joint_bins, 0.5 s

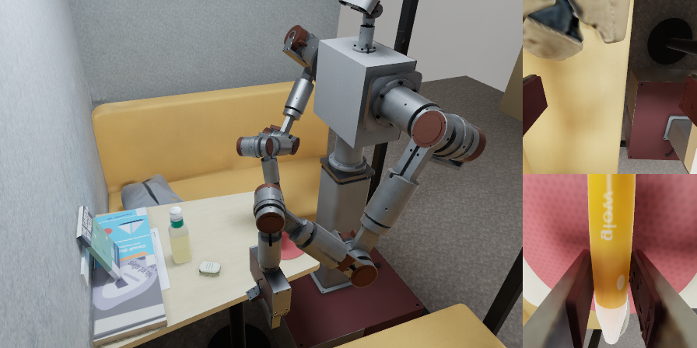R joints 128 -114 -122 -72 17 111 59, 300 88 51, -8 22 -97, -23 -95 -20, 21. L joints -116 -87 103 -108 -11 132 -20, 473 435 117, 1 1 -100, 4 -100 -1, 84. Camera 698 1011 958, -28 -78 -56, -94 34 0

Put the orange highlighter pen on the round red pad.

129 132 120 129 136 124 134 21 128 128 128 128 128 128 128 255
